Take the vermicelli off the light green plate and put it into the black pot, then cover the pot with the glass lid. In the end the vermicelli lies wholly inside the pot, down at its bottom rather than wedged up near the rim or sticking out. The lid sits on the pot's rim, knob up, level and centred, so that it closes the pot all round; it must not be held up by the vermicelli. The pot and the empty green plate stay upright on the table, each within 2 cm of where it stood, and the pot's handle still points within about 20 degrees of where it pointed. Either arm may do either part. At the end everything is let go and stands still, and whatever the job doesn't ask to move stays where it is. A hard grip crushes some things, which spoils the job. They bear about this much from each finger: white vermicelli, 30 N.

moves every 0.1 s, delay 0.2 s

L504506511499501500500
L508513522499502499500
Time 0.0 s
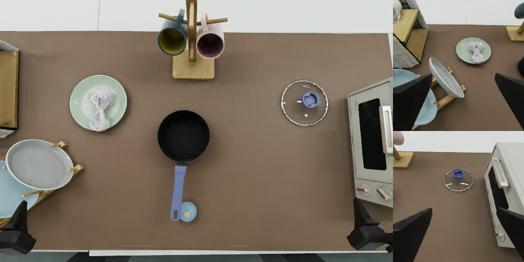C584 R602624227498565576600499503086 L396620223496561579600500505086

L514523539497503499500
L518529549496504498500
L520533556495504498489
L520534557494503497489
L520533557494502497491
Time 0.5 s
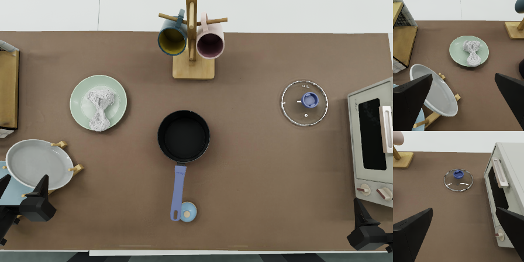C584 R602624227498565576600499503086 L402633242502566575600498500077

L520536556493501498495
L517538554494501498492
L515540551495501498500
L511538542497500499500
L510535534
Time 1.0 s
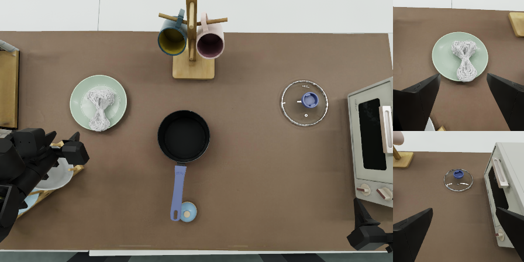C584 R602624227498565576600499503086 L411652270506574567600493498060

L506525523
L503520515
L501509507
L500502502
hold
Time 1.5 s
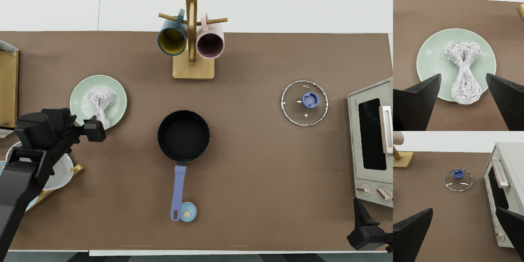C584 R602624227498565576600499503086 L414665280507575566600493498061

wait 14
L502510507499501499500
L503521513
L502527519
L503530520
L504525519
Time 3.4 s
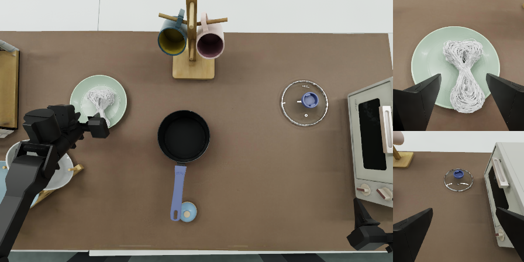C584 R602624227498565576600499504086 L414672284508575565600492497061

L502522516
L500516512
L501512510
L501506506500500499495
L501501502500500499495
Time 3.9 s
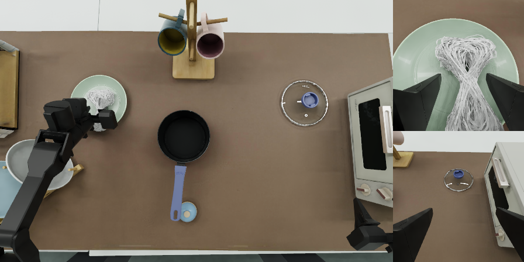C584 R602624227498565576600499504086 L415682291508575565600492497061

L500500500500500500492
L500500500500500500492
L500500500500500500492
L499500500500500500492
L500501500500500500492
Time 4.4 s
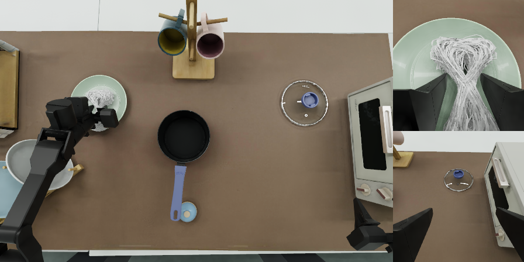C584 R602624227498565576600499504086 L416682292508575565600492497047

L500500500500500500492
L500500500500500500492
L500499500500500500492
L501500500500500500492
L499499501501500500492
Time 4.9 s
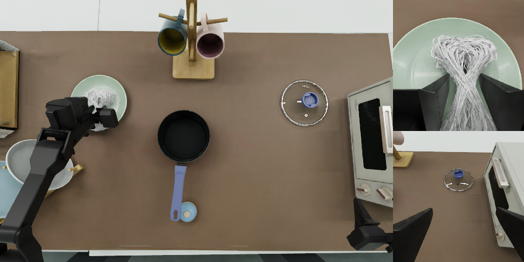C584 R602624227498565576600499504086 L416683292508575565600492497036

L500501500500500500492
L500500500500500500506
hold
hold
hold
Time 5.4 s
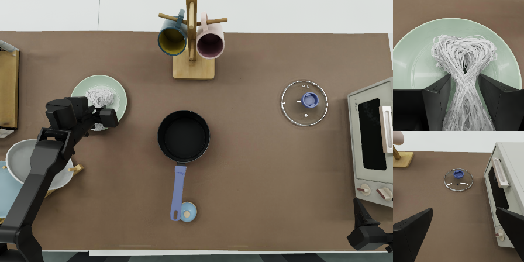C584 R602624227498565576600499504086 L416682292508575565600492497034

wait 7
L501488493
L502477486
L515463479500504500500
L530455475501508501500
L547457476503512502500
L557463480504514503500
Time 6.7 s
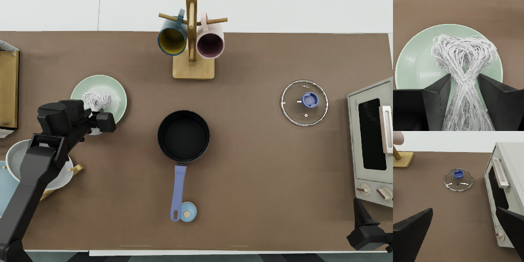C584 R602624227498565576600499504086 L421669285511575565599492493034

L563471483505516503500
L566477483506517503500
L568484484507517503500
L570491484507517503500
L568496485506516502500
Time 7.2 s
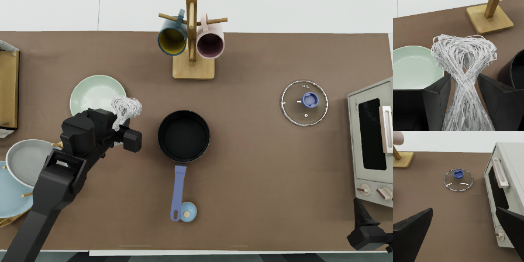C584 R602624227498565576600499504086 L453656276526570567594499465034

L568502485506516502500
L559503487504514501500
L550503488503511501500
L535501492502507500500
L525502494501505500500
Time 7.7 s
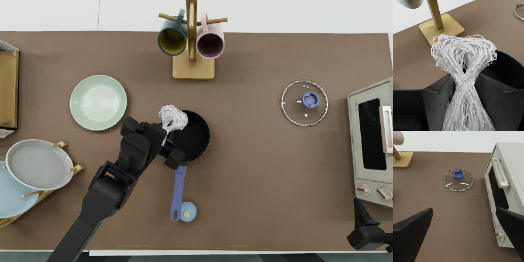C584 R602624227498565576600499504086 L483656269541565564582505443034

L512500498
L503500500
hold
hold
hold
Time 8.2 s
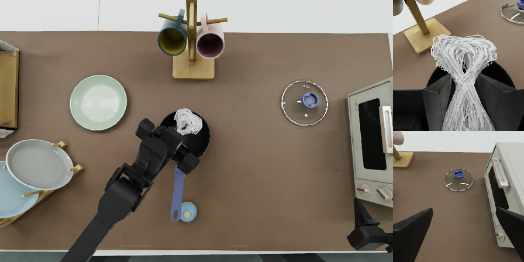C584 R602624227498565576600499504086 L490657268543565563579506440034

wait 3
L503507499499500501500
L506515498497501503500
L506522498495500504500
L504525499493500505500
L501525500494500504500
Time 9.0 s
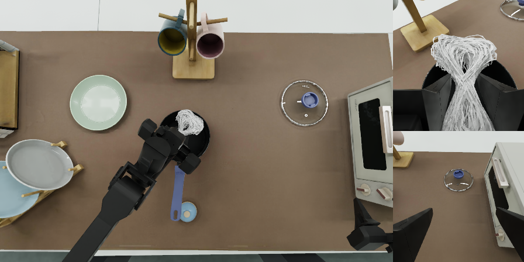C584 R602624227498565576600499504086 L492662267542568560578506438034

L500521500496500503500
L500521500497499502500
L502518500497500502500
L501515500
L500512500
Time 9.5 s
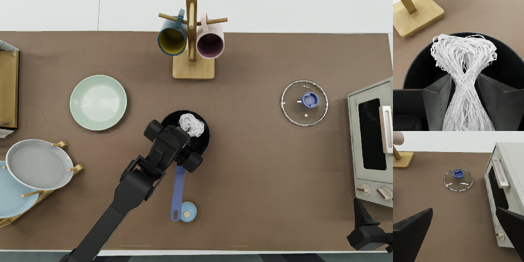C584 R602624227498565576600499504086 L492672267538574555578505438034

L500512500
L501510499498500501500
L499505500
L500502500
hold
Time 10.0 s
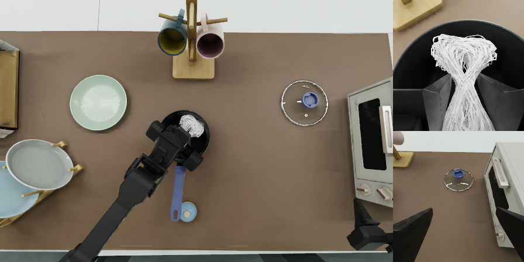C584 R602624227498565576600499504086 L492676267537576553578505438034

hold
L499502500
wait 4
L500500499500500500514
L500500500501500500508
hold
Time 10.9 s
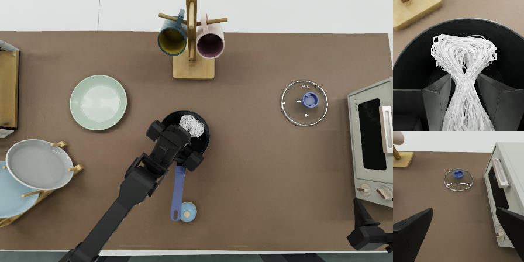C584 R602624227498565576600499504086 L492677267537576553578505438039

hold
hold
hold
hold
hold
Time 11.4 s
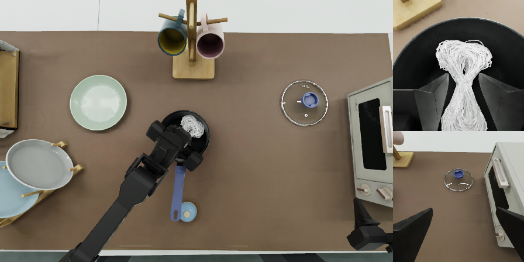C584 R602624227498565576600499504086 L492677267537576553578505438041

hold
L496494495
L494488490
R499507511501500500500 L489478484
R498515522502500500500 L486473479
R495528538504501500500 L480464473499498499500
R494535548506501500500 L475460470498497499500
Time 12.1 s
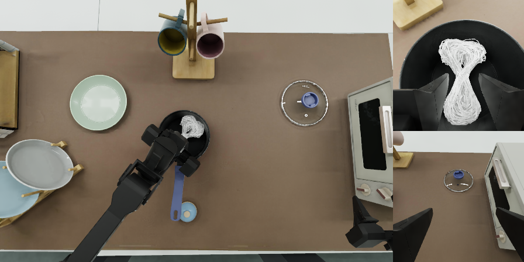C584 R602627231497564577600499504086 L488669261537576553578505438041

R494540555508502500500 L464461471498494498500
R494540557510503501500 L456463474499493498500
R494540557510503501500 L447472480498490498500
R494540557510503501500 L442476485498488498500
R496539555509503500500 L441480487499488499500
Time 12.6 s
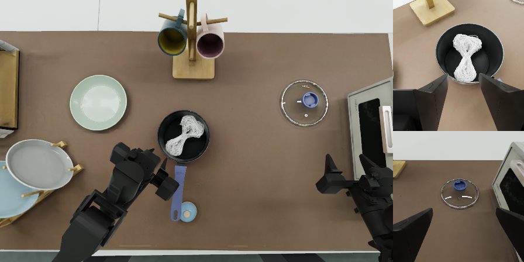C584 R599646257500552585600500500086 L470649248534576556584501446041

R496539554508503500500 L442481488500488499500
R498534547506503500500 L451483490500490499500
R499529540503502500500 L459486491500491500500
R499520528 L472490493500494500500
R500514520 L480493495500496500500
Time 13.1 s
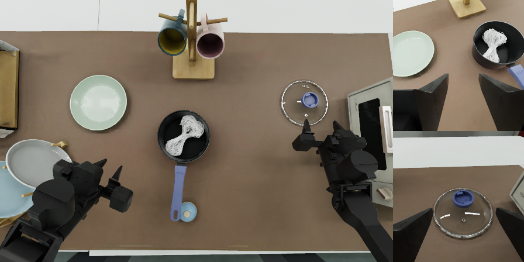C584 R597665282504543590600500496086 L443640243524576561593500464041

R500508509 L490497498
R500502503 L496499500
R500500501
hold
hold
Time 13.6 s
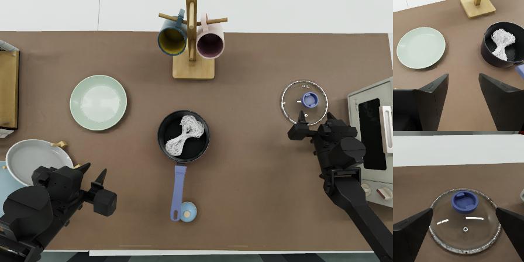C584 R597669287505543590600500495086 L438638241521576562595500467041

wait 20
R502507508
R504513516
R505516522501500500500
R503517524
R502515523
R502512520
R500508515
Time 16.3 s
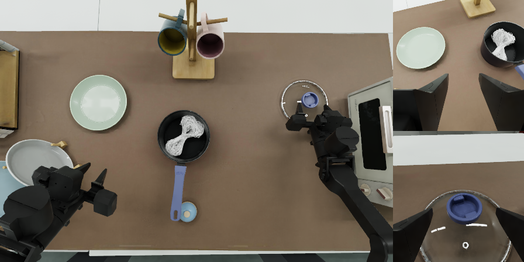C584 R599677297505542591600500495086 L438638241521576562595500467041

R500506512
R500503506500500500460
R500501502500500500460
R500501500500500499460
R500500500500500500460
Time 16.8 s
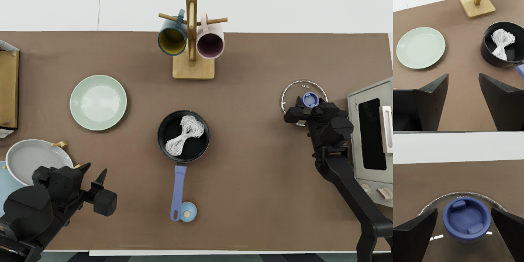C584 R599680302505542591600500495055 L438638241521576562595500467041

R499500500500500500460
R499500500500500500460
R500501499500500500460
hold
hold
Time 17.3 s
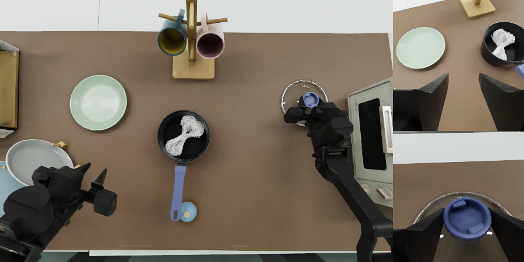C584 R599680302504542591600500495053 L438638241521576562595500467041

hold
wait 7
R497491499
R493481498500499500490
R488467496500498500490
R483455495501496500490
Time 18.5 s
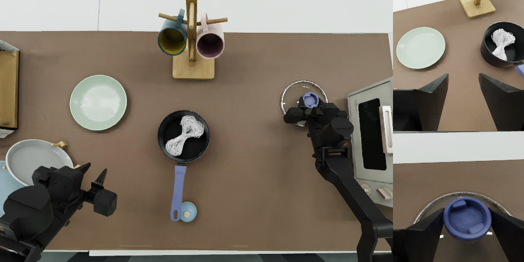C584 R598679301504543590600500496053 L438638241522576562595500467041

R469450492501494500490
R459451488501492500490
R446464484501489500490
R442473483502488500490
R438483483501487500490
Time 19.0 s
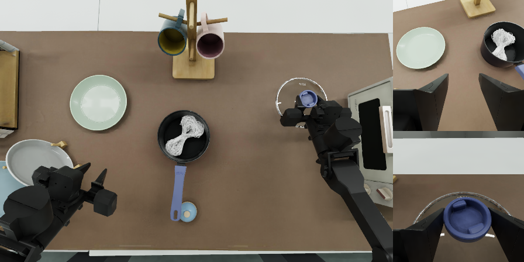C584 R581658296494543590600500507053 L438638241522576562595500467041

R437486483501487500490
R437486482501487500490
R437485482501487500490
R436487482501487500490
R437488483501487501490
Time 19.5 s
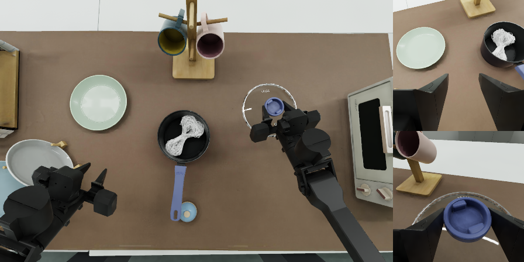C584 R550653287474543586596500529053 L438638241522576562595500467041

R437491483501487501490
R436493482501487500490
R436494482501487500490
R436495482501488501490
R440498483501489501490
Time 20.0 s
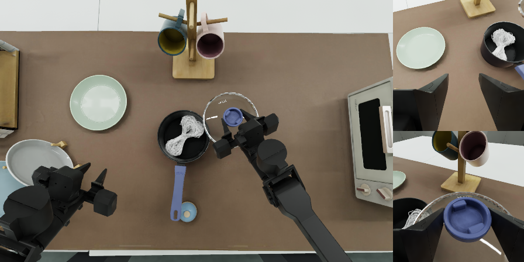C584 R518651278455543578587500550053 L438638241522576562595500467041

R443501484501490501490
R454505488501492500490
R462507490501493501490
R474505494501495501490
R481504496501497501490
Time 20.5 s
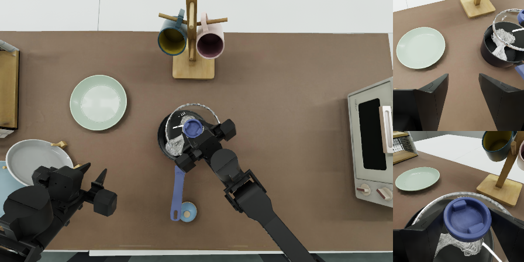C584 R492655270443543570577500563053 L438638241522576562595500467041

R491500498
R498497500
R501495501
R501495501
R500495501
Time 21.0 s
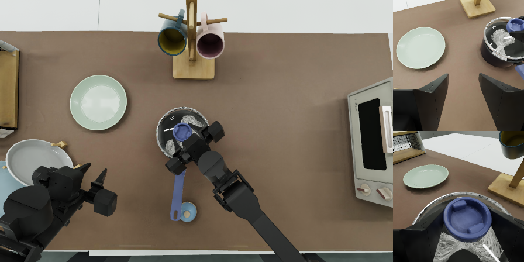C584 R488657269441543568575501566053 L438638241522576562595500467041

R499494501
R500496501
hold
hold
hold
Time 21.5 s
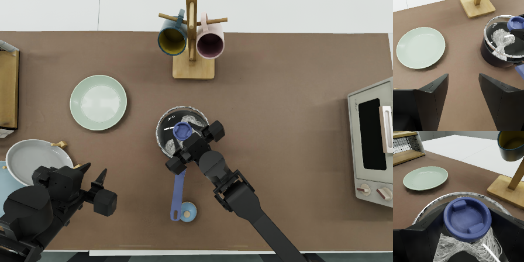C584 R487656269440543568575501566053 L438638241522576562595500467041

R499501498
R499501496
R500501495
R501502496500499500490
R500500498
R500500499
R500502499
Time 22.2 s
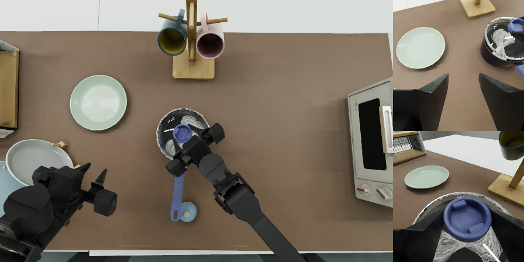C584 R487657268440543568575501566053 L438638241522576562595500467041

R500504500
R501504500
R500504500
R500505500
R499504500
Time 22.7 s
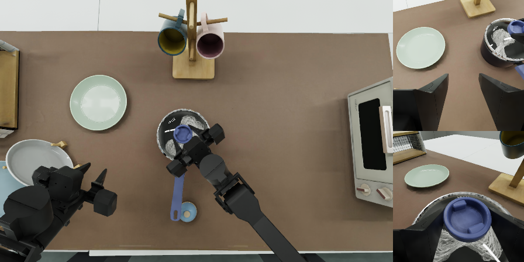C584 R488659267440543568575501566053 L438638241522576562595500467041

R500505501
R500503500
R501503501
R501506501
R500507500
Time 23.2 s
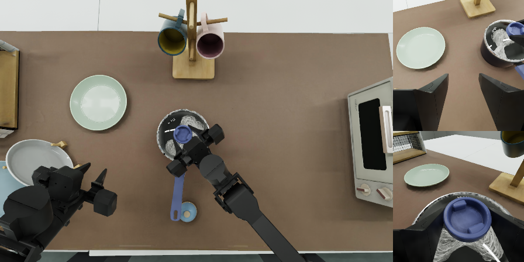C584 R487660267440542568575501566053 L438638241522576562595500467041

R500508500
R500500500500500500490
R500500500
R501503501
R501503501
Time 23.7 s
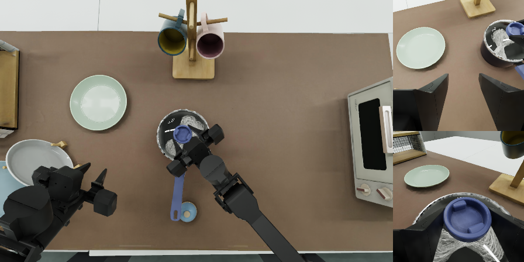C584 R487660267439541568575500566053 L438638241522576562595500467041

R500503500
R500503500
R500503500499500500522
R501503501499500500522
R500502500500500499521
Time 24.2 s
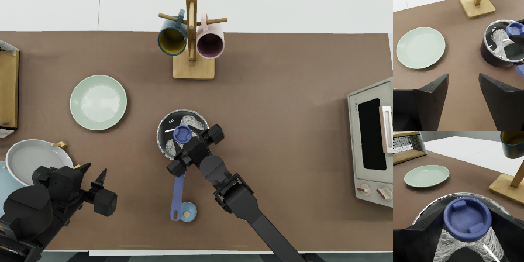C584 R487660267439541568575500566054 L438638241522576562595500467041

hold
hold
hold
hold
hold
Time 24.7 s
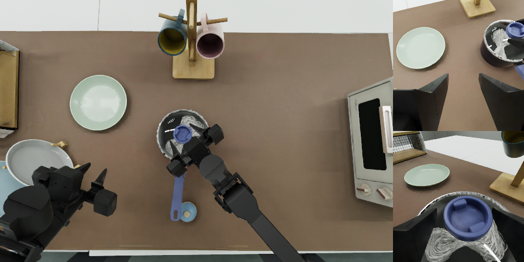C584 R487660267439541568575500566075 L438638241522576562595500467041

R504496495
R508491490
R514485483
R518481479
R523478474
R526475470
R525476472
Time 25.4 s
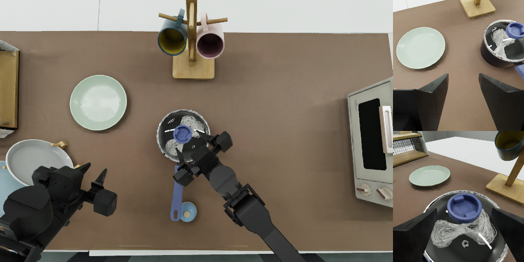C584 R495652259439541568575500566075 L438638241522576562595500467041

R522480475
R515487481
R511491487
R506497493
R502500497
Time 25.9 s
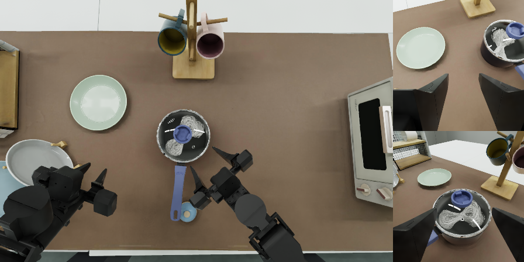C584 R504642248439541568575500566075 L438638241522576562595500467041

hold
hold
hold
hold
hold
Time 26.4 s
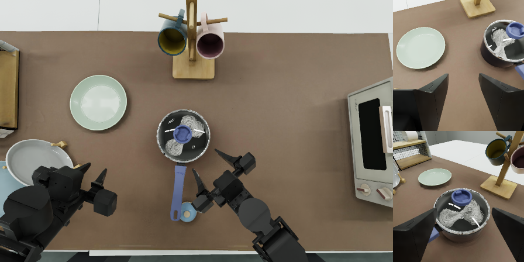C584 R505642248439541568575500566075 L438638241522576562595500467041

hold
hold
hold
hold
hold
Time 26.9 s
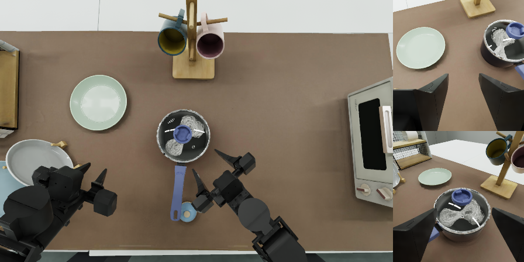C584 R505642247439541568575500567075 L438638241522576562595500467041

hold
hold
hold
hold
hold
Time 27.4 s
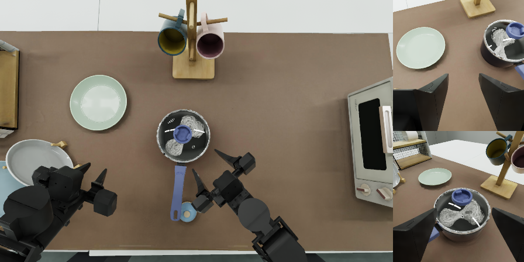C584 R505642247439541568575500566075 L438638241522576562595500467041

hold
hold
hold
hold
hold
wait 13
done
